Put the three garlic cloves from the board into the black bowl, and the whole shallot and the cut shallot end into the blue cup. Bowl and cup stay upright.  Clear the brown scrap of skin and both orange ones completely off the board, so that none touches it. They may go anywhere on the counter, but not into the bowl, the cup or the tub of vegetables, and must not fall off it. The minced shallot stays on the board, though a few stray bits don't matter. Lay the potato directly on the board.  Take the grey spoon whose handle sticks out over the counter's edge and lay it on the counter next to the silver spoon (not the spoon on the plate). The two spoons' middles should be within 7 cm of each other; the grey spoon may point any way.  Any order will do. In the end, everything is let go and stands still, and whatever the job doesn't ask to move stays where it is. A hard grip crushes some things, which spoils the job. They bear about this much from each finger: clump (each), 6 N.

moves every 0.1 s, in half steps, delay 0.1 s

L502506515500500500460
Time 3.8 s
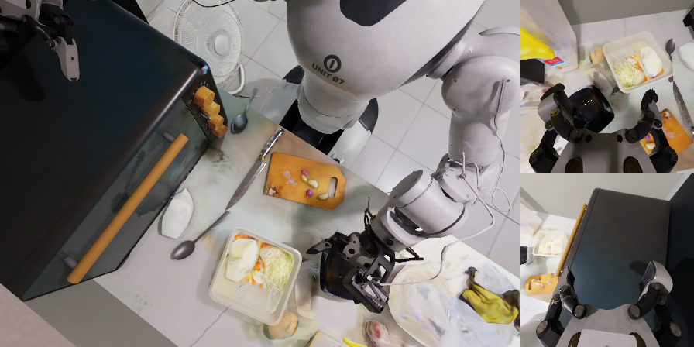C579 R416587303470555422406497534120e444588419 L538649219443558442428500570120e632659279

L504514528502500499460
L510526553511510484460e533464477
L513534570520518468460e535434443
L517532572522520460460
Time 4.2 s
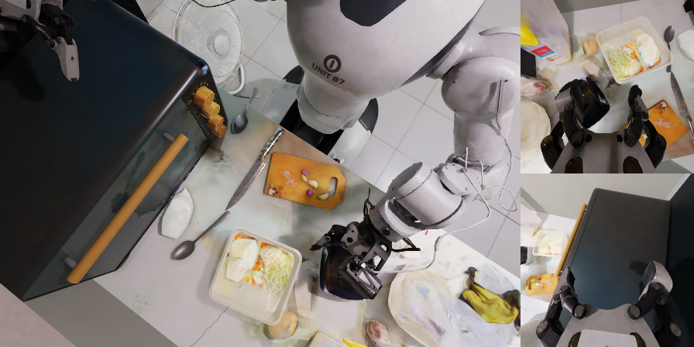C579 R416587303470555422406497534120e444588419 L540654229447569451433501574064e636651274

L514532579524522459460
L522534573522524453476e520338407
L522536569522522453489e490352424
L520534566522522456500
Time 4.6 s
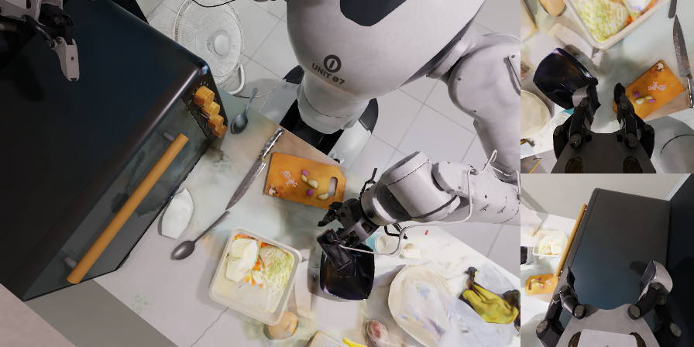C579 R416587303470555422406497534120e444588419 L543662247465590475447503585025e638627258

L518536571524522455500
L519534564521520458500
L514532557519520462500
L511530547515516472500
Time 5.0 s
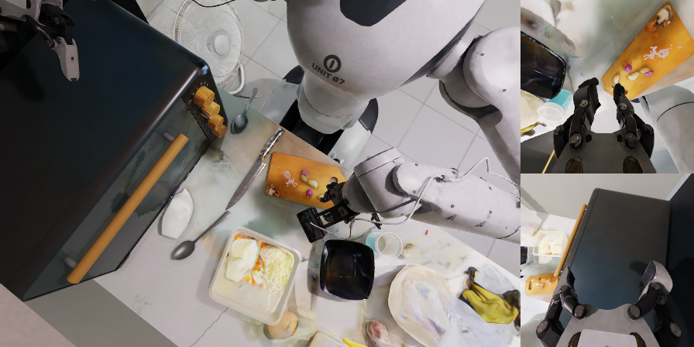C579 R416587303470555422406497534120e444588419 L547670262491600497461500592025e629610249

L506528536511512479500
L505526527505506490500
L503522517
L501512509e494484499
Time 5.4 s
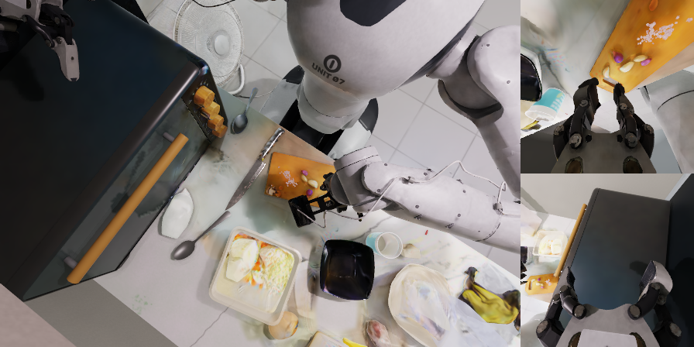C579 R416587303470555422406497534120e444588419 L548675267500600501466499594025e622606246

L501504506e494482499
hold
hold
hold
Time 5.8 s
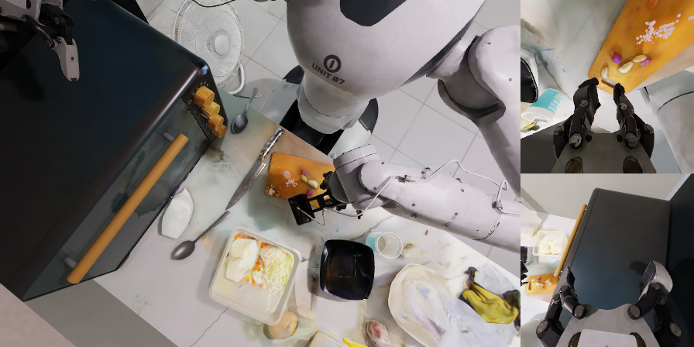C579 R416587303470555422406497534120e444588419 L548676268500600501466499594025e621604246

hold
L500506500
L500510500
L503514501
L503514501e496478500
L503516501e494470499
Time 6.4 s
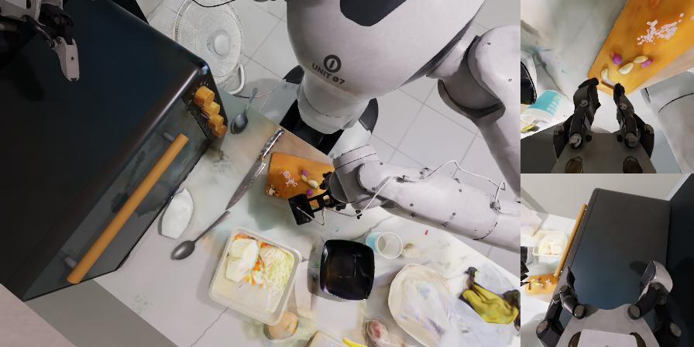C579 R416587303470555422406497534120e444588419 L548678268500600502466498594024e621604246

L501512494
L501512497
L502512499
L502514499e494484499
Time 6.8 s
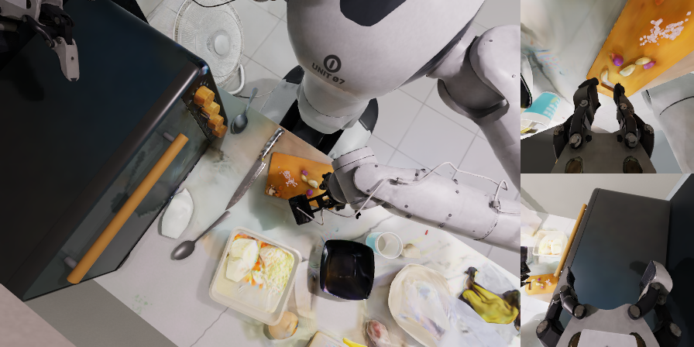C579 R416587303470555422406497534120e444588419 L548680268500600501466499594024e620601246

L502514499e493480500
L502512496
L501512497
L501514497
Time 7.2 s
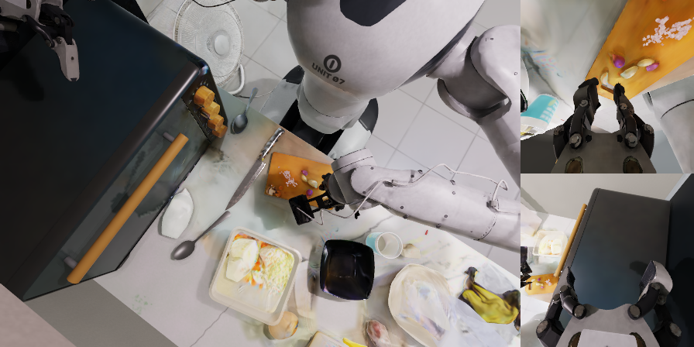C579 R416587303470555422406497534120e444588419 L549683268500600501466499594024e620599246

L502516499
L503516501e493490500
L502514499e492486498
L502512496
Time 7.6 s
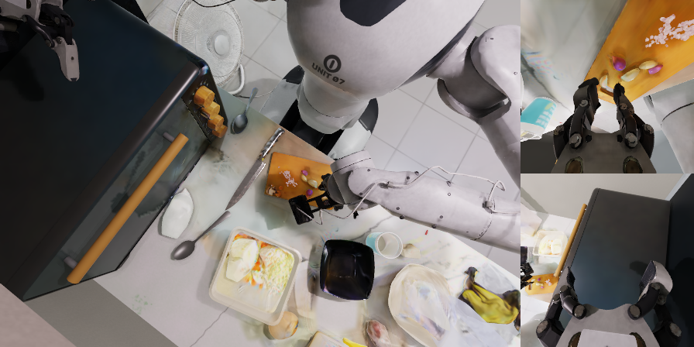C579 R416587303470555422406497534120e444588419 L549686268500600501466499594024e619599246

L499510498
L499510498
L499512498
L500514500
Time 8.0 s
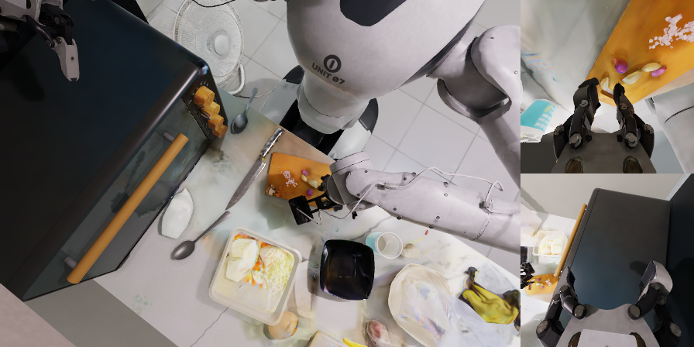C579 R416587303470555422406497534120e444588419 L549687268500600501466499594024e619599245

L500516500
L500516500
L500516500
L500514500
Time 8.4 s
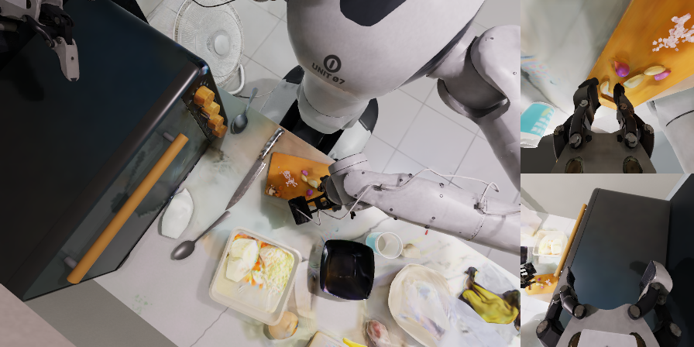C579 R416587303470555422406497534120e444588419 L549689268500600501466499594024e618600245

L500500500
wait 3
L500500500500500500476
L500500500500500500476
L500500500500500500487
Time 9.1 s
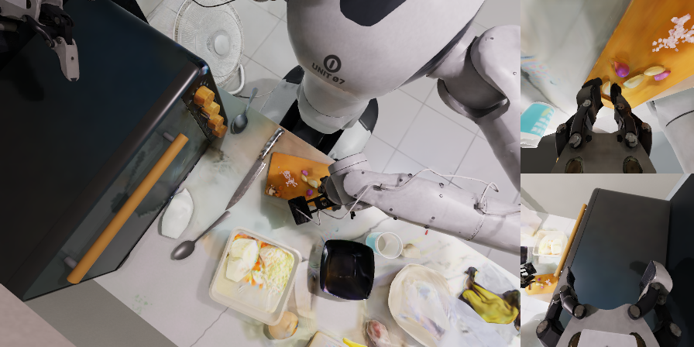C579 R416587303470555422406497534120e444588419 L549689268500600501466499594013e618600245

L500500500500500500488
L500500500500500500488
L500500500500500500488
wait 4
L501484494
L501468487
L506444456498506501490
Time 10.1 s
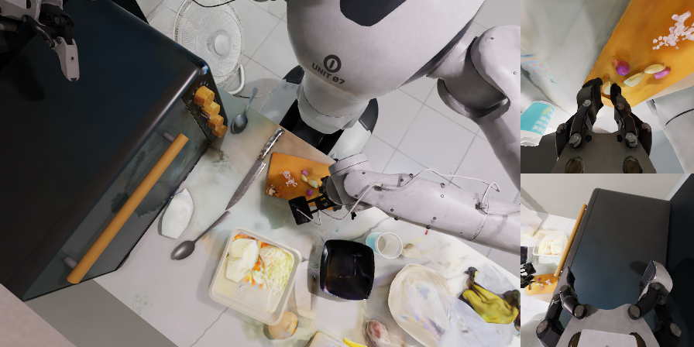C579 R416587303470555422406497534120e444588419 L550687267500600501466499594013e620598246

L512430429498514501490
L515430399499514503490
L518436385499514503490
L522454377498514501490
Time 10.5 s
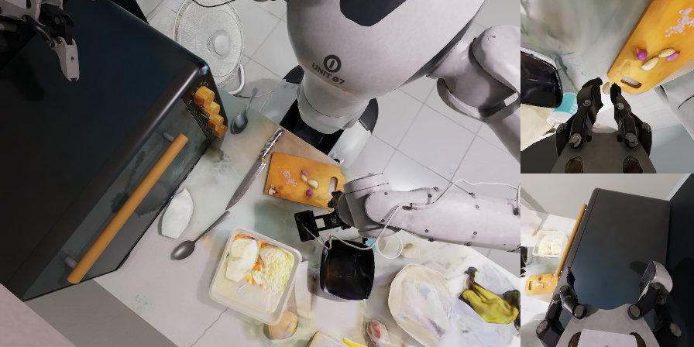C579 R416587303470555422406497534120e444588419 L553674250501600503479498598013e627593248

L523468375497514502490e516480511
L522500387498512501490e503486505
L522526399498510501490
L516550431499508498490
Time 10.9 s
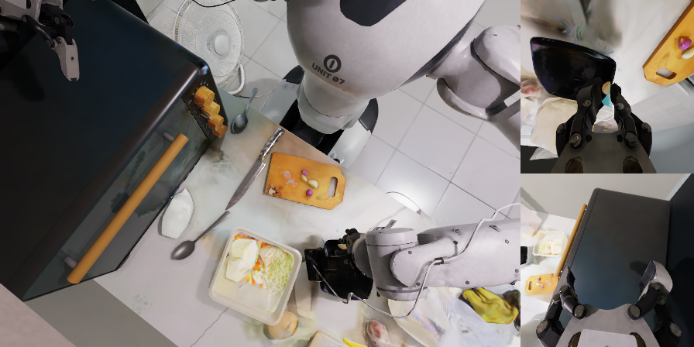C579 R416587303470555422406497534120e444588419 L557673228500600501490499599013e629592250

L511564458501504497490
L507562481
L508554490
L503538498
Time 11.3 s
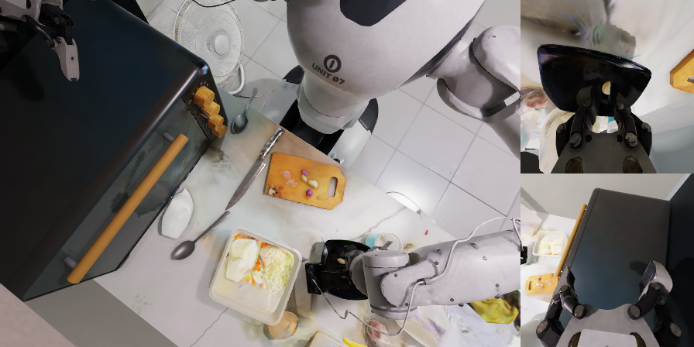C579 R416587303470555422406497534120e444588419 L558684222500600501492499600013e627594248

L502528499
L500514500
L502506499
hold
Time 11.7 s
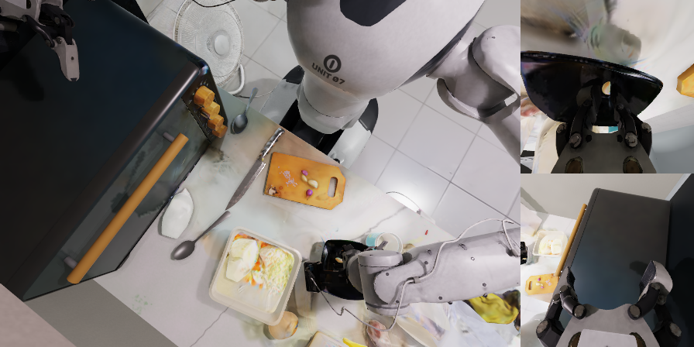C579 R416587303470555422406497534120e444588419 L558687222501600502492498600013e626596248

hold
L500502500500500500517
L500502500500500500517
L500502500500500500514
hold
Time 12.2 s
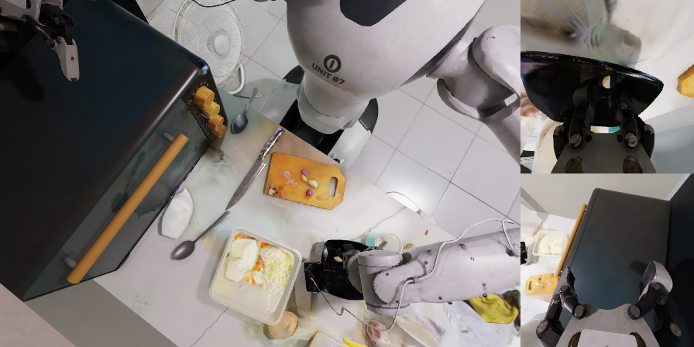C579 R416587303470555422406497534120e444588419 L558688222501600502492498600028e626596248

hold
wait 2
L500478500
L499456503
L484420524499496503500
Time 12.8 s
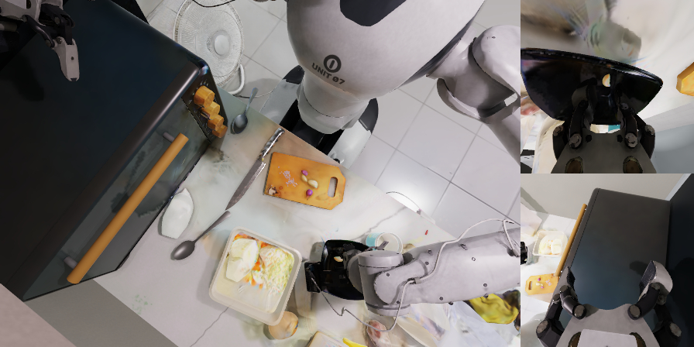C579 R416587303470555422406497534120e444588419 L559684222502600502491498600029e627594248

L475398546499490503500
L457412579498484504500
L448438601498480501500
L444476622500482500500
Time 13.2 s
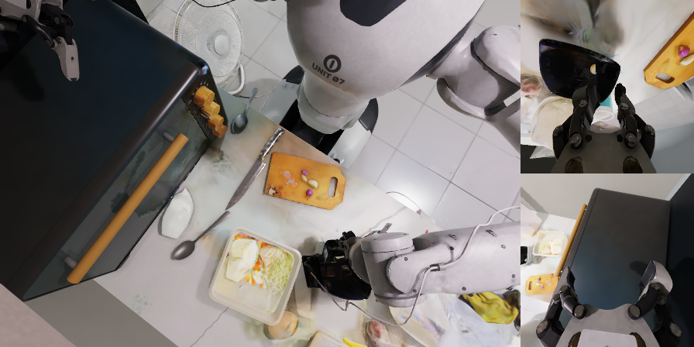C579 R416587303470555422406497534120e444588419 L552669237501600502478498598029e625589249

L443496623498482501500e444472490
L448518620500484500500e434478489
L455526609499484498500
L465532588502486499500
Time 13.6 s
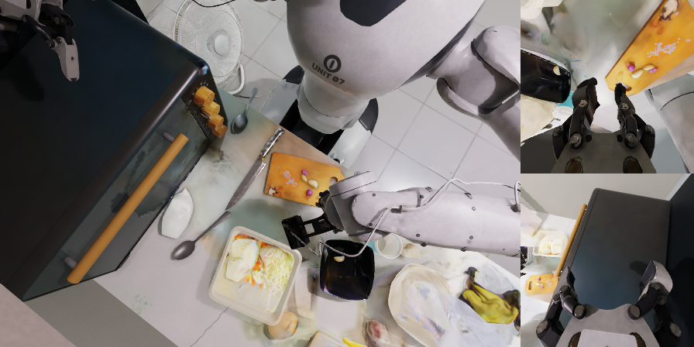C579 R416587303470555422406497534120e444588419 L541671260500600501463499593029e615586247

L473534574502490499500
L482528547500494500500
L491522531502498499500
L497512514
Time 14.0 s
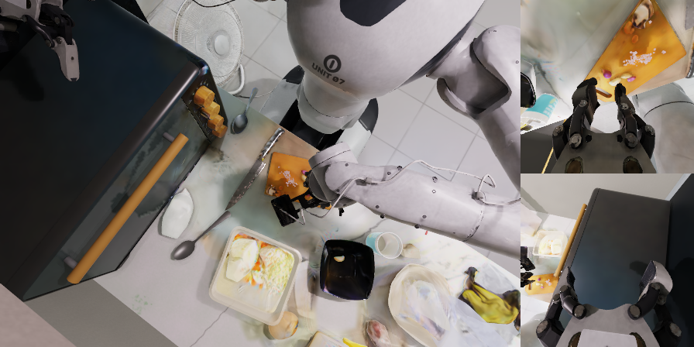C579 R416587303470555422406497534120e444588419 L537677270500600501458499591029e606589245

L499504506
hold
hold
hold
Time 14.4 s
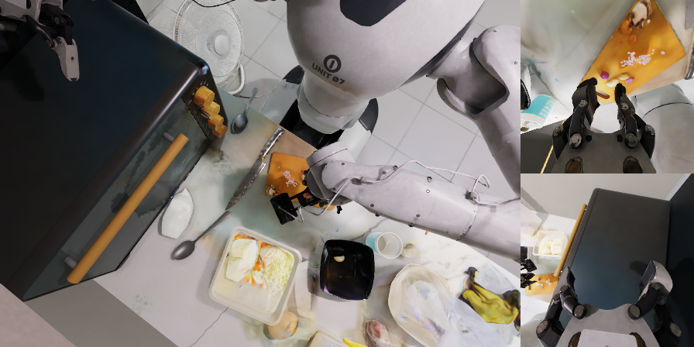C579 R416587303470555422406497534120e444588419 L537677270500600502458498591029e605590245

hold
L503518501
L506534501
L508540502
L506534501
L504526500
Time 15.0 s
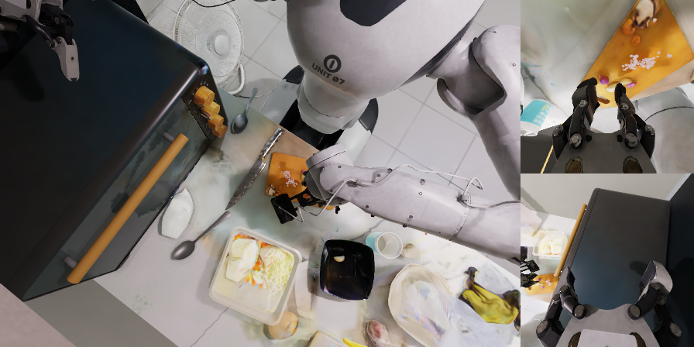C579 R416587303470555422406497534120e444588419 L537684271500600502458498591029e605593244

L504520500
L504516500
L503514501
L502514499
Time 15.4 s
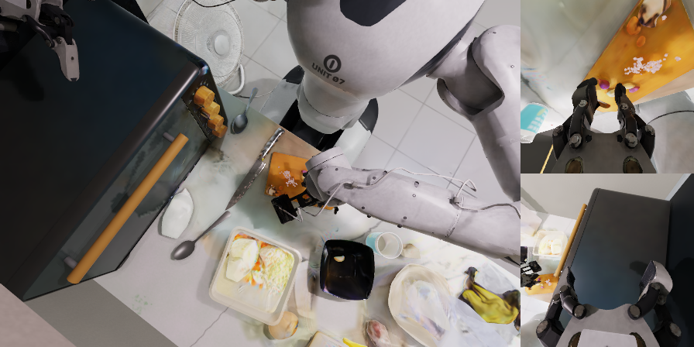C579 R416587303470555422406497534120e444588419 L538687271500600502458498591029e604594244

L502514499e491494501
L502514499e491492501
L501508497
hold
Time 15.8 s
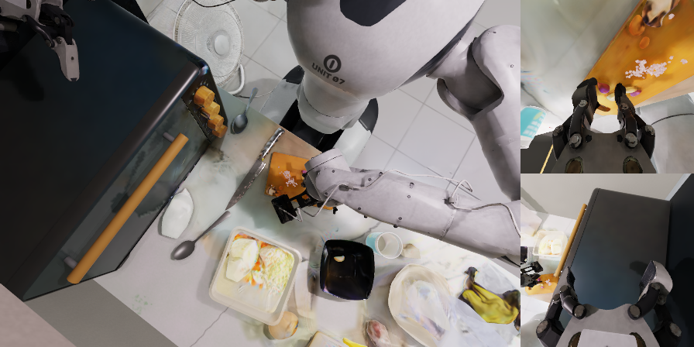C579 R416587303470555422406497534120e444588419 L538689271500600502458498591029e604594244

hold
hold
hold
L500500500500500500472
L500500500498500501472
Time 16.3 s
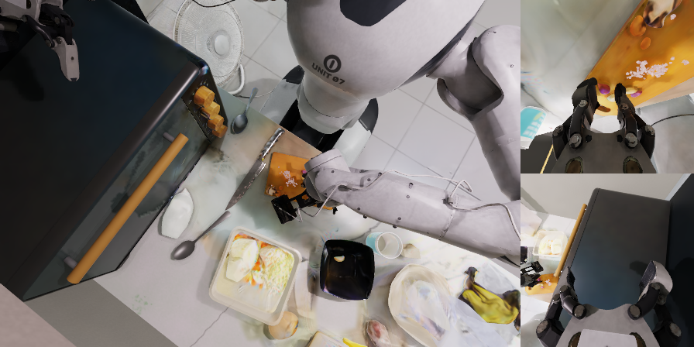C579 R416587303470555422406497534120e444588419 L538689271500600502458498591018e603594244

L500500500498500501483
L501500502500500500485
L500500500500500500485
L500500500500500500485
